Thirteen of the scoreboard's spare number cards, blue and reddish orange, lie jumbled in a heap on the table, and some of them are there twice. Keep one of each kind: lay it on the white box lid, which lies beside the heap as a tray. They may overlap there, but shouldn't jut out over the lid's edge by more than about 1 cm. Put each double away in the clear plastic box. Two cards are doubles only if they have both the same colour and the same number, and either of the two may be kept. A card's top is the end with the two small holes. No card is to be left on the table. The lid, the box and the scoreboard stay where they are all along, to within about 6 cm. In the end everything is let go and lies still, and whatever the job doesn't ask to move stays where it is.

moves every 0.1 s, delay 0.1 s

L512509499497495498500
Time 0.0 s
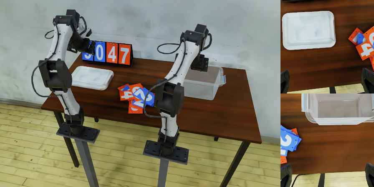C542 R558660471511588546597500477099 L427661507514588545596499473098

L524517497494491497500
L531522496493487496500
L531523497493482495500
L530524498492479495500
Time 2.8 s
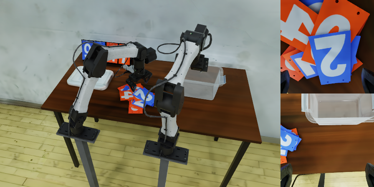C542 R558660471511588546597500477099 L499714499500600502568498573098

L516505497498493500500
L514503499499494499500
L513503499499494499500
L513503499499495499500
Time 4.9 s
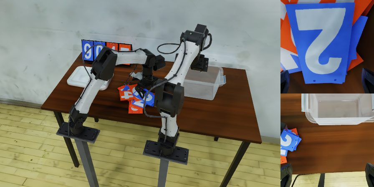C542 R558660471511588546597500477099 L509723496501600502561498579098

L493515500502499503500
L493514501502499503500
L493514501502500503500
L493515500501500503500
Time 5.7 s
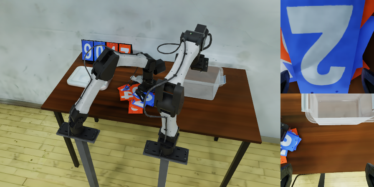C542 R558660471511588546597500477099 L509728496500600503560498580098

L493507500501500503500
L493507500
L493507500
L495505500
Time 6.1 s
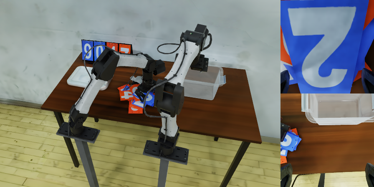C542 R558660471511588546597500477099 L508729496499600503560498580098

L497502501
hold
hold
hold
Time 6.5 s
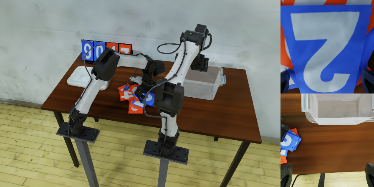C542 R558660471511588546597500477099 L508730496498600504560499580098

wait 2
L500500500500500500495
L500500500500500500495
L500500500500500500494
L500500500500500500494
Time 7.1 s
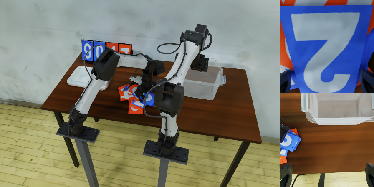C542 R558660471511588546597500477099 L508730496497600504560499580093

L500500500500500500494
L500500500500500500494
L500500500500500500494
L500500500500500500494
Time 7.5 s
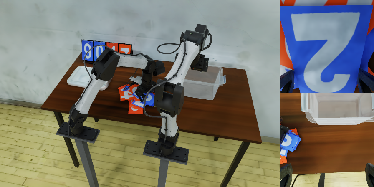C542 R558660471511588546597500477099 L508730496497600504560499580084

L500500500500500500494
L500500500500500500494
L500500500500500500494
L500500500500500500494
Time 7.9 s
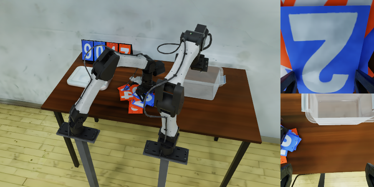C542 R558660471511588546597500477099 L508730496497600504560499580076

L500500500500500500494
L500500500500500500495
L500500500500500500495
L501494500501500498507
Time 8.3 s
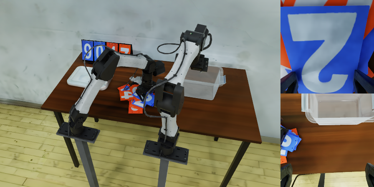C542 R558660471511588546597500477099 L508730496497600504560499580075

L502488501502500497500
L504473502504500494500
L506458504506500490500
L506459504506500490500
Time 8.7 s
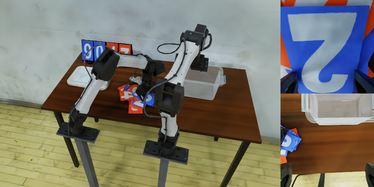C542 R558660471511588546597500477099 L508729496498600504560498580075

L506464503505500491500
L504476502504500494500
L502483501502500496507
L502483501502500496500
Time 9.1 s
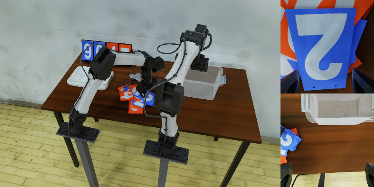C542 R558660471511588546597500477099 L509724497503600507560492580071

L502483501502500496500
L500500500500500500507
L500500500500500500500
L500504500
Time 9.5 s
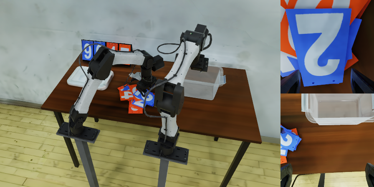C542 R558660471511588546597500477099 L509721497505600509560490580068

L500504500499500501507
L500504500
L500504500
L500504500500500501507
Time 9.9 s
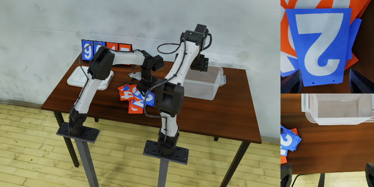C542 R558660471511588546597500477099 L509721497505600509560490580066

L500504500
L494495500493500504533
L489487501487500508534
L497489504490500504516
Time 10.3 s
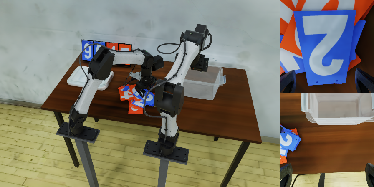C542 R558660471511588546597500477099 L506718495498600502560499580096

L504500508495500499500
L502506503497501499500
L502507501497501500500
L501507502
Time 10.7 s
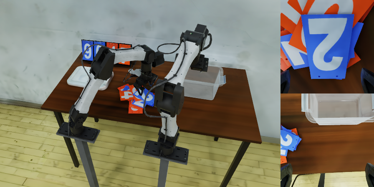C542 R558660471511588546597500477099 L507716496499600500560500580096

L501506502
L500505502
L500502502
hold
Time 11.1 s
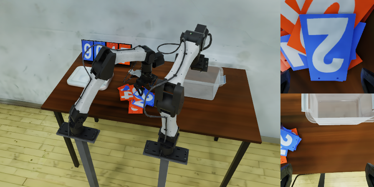C542 R558660471511588546597500477099 L507718497499600498560502580096

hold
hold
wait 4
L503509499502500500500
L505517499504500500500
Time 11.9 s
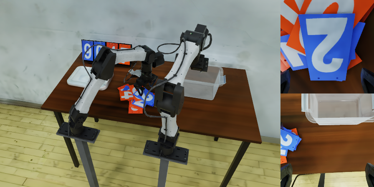C542 R558660471511588546597500477099 L507718497499600498560502580096

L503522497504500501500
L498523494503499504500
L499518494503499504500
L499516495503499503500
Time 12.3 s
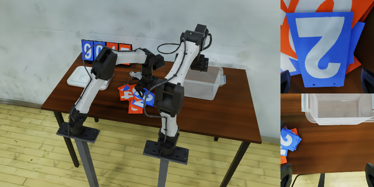C542 R558660471511588546597500477099 L509723498501600501560498580096

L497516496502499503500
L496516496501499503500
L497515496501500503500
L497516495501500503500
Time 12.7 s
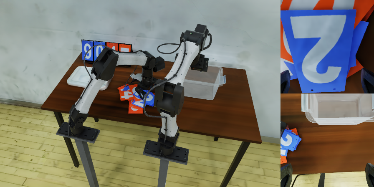C542 R558660471511588546597500477099 L509726498501600503560498580096

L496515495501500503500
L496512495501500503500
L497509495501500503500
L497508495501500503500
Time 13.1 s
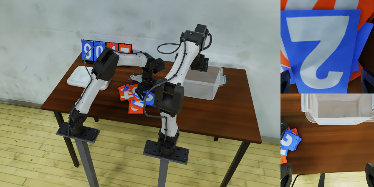C542 R558660471511588546597500477099 L509728498500600503560498580096

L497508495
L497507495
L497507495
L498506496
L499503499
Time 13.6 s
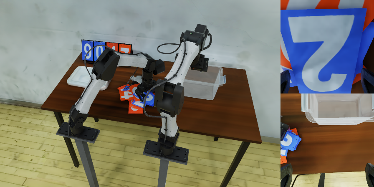C542 R558660471511588546597500477099 L508729497498600503561499580096

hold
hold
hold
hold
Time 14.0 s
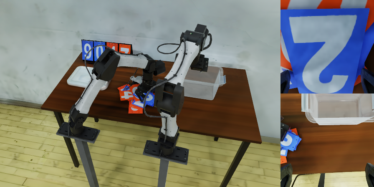C542 R558660471511588546597500477099 L508730497498600504560499580096

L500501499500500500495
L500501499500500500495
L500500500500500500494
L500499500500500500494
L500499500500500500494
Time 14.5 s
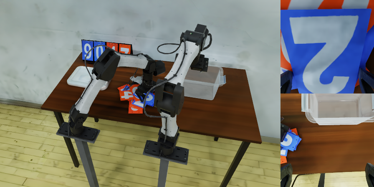C542 R558660471511588546597500477099 L508730497497600504560499580088

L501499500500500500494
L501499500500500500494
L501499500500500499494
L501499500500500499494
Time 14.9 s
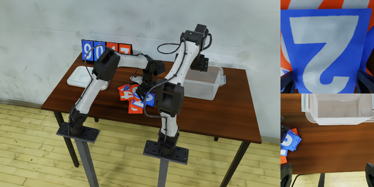C542 R558660471511588546597500477099 L508730497497600503560499580080

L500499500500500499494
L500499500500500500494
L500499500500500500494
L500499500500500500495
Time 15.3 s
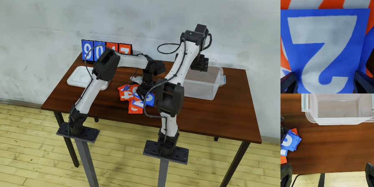C542 R558660471511588546597500477099 L508730497497600504560499580075

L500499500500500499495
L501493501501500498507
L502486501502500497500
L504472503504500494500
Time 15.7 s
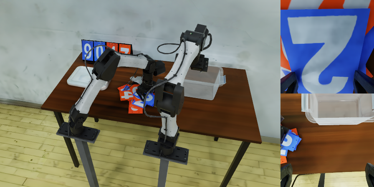C542 R558660471511588546597500477099 L508730497497600504560499580075

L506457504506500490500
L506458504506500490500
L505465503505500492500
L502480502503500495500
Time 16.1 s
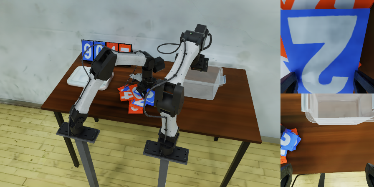C542 R558660471511588546597500477099 L509723497504600508560492580075

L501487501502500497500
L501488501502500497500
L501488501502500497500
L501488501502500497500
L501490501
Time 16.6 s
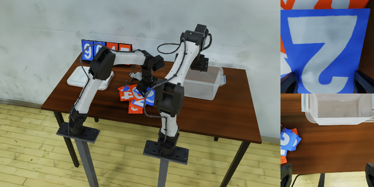C542 R558660471511588546597500477099 L510721498505600509560490580075

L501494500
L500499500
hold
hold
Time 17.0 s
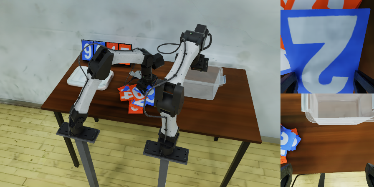C542 R558660471511588546597500477099 L510719498507599510559488580075

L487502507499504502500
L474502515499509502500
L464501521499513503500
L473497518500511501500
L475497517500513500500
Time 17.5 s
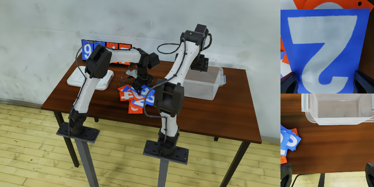C542 R558660471511588546597500477099 L500720503504600508564492576075

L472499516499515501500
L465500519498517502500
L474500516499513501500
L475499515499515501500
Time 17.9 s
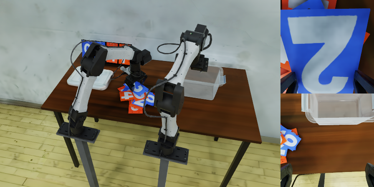C542 R558660471511588546597500477099 L490720508503600507572493569075

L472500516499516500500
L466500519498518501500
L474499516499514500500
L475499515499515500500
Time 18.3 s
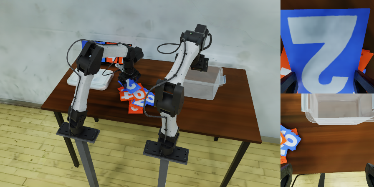C542 R558660471511588546597500477099 L481721514502600506580495560075

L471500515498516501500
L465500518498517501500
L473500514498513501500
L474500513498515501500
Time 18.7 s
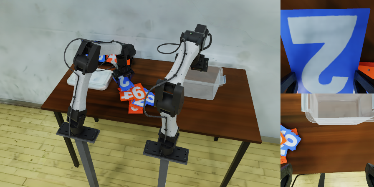C542 R558660471511588546597500477099 L471721520502600505586496550075

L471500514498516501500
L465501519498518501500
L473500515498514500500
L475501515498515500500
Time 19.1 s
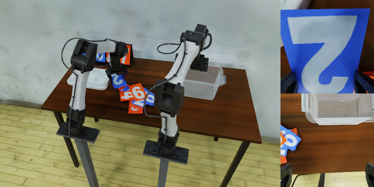C542 R558660471511588546597500477099 L461721524501600504592498539075

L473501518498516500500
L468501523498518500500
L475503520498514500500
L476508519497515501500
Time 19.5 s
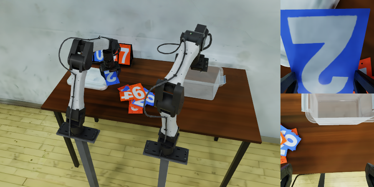C542 R558660471511588546597500477099 L451719530501600504596498528075

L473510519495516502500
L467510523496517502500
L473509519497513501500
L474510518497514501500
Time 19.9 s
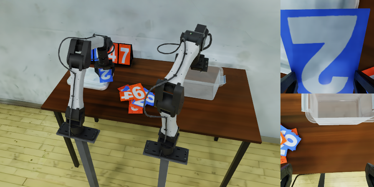C542 R558660471511588546597500477099 L442719535500600502599500516075

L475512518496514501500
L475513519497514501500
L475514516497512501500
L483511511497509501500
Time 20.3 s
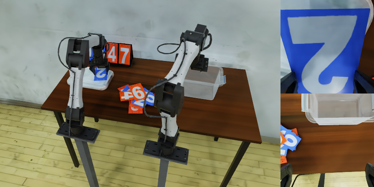C542 R558660471511588546597500477099 L434721539499600501600500505075

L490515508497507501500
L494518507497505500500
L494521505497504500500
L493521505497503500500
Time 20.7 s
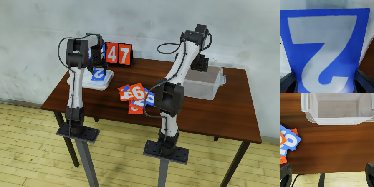C542 R558660471511588546597500477099 L433722540499600500600501500075

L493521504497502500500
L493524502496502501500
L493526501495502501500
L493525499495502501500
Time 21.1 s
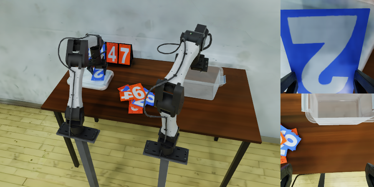C542 R558660471511588546597500477099 L432724542499600502600501498075

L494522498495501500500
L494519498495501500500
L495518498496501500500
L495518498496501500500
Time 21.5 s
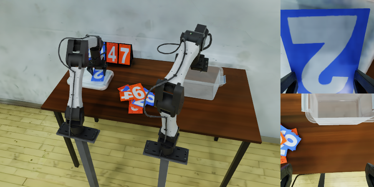C542 R558660471511588546597500477099 L431725542499600502600501498075

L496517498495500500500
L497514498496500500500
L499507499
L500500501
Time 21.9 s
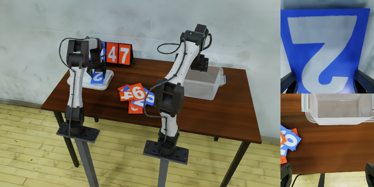C542 R558660471511588546597500477099 L430730541499600497600501498075

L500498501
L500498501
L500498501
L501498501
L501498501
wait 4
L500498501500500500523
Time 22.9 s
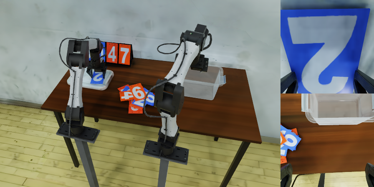C542 R558660471511588546597500477099 L430730541499600497600501497075

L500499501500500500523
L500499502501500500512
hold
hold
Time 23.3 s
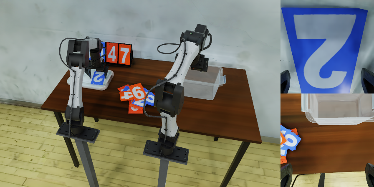C542 R558660471511588546597500477099 L430729542499600498600501497097

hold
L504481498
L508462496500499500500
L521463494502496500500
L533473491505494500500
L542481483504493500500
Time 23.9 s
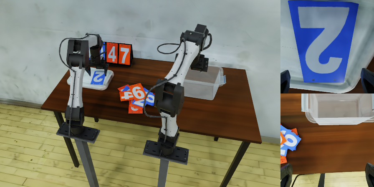C542 R558660471511588546597500477099 L434723540498600495600502499097

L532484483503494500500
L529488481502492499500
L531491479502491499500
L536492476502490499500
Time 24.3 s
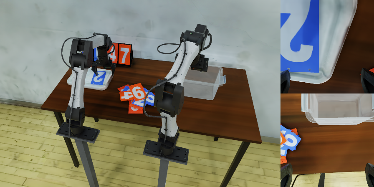C542 R558660471511588546597500477099 L445721534498600495600502504097

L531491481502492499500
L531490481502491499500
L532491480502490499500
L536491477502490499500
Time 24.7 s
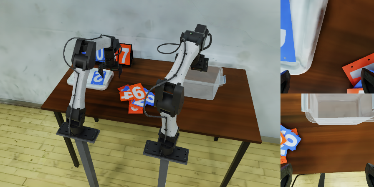C542 R558660471511588546597500477099 L456720529498600495599503510097

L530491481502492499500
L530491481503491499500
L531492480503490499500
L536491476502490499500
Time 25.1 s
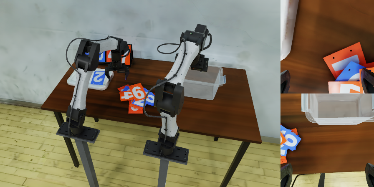C542 R558660471511588546597500477099 L466720523498600496599503516097

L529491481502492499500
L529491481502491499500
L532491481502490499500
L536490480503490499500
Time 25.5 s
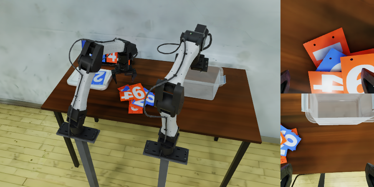C542 R558660471511588546597500477099 L477720517498600496598503522097

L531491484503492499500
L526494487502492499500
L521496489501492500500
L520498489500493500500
